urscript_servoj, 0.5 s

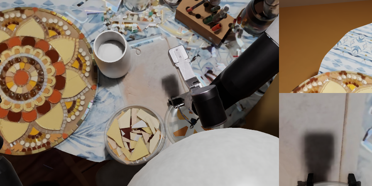R joints 72 50 -127 -130 126 -25 -67, 223 -177 15, 27 -6 -96, -21 -98 0, 52. L joints -16 19 8 -103 -28 60 8, 563 233 178, 79 -12 -60, -14 -99 1, 69. Camera 165 15 1019, 13 -9 -99, -56 -83 0
servoj([1.2491, 0.8651, -2.2220, -2.2661, 2.2061, -0.4334, -1.1773]) # right
rq_move(65) # right
servoj([-0.2774, 0.3287, 0.1459, -1.7891, -0.4926, 1.0530, 0.1329]) # left
rq_move(0) # left

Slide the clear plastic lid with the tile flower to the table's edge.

servoj([1.2384, 0.8583, -2.2284, -2.2751, 2.1968, -0.4489, -1.1847]) # right
rq_move(64) # right
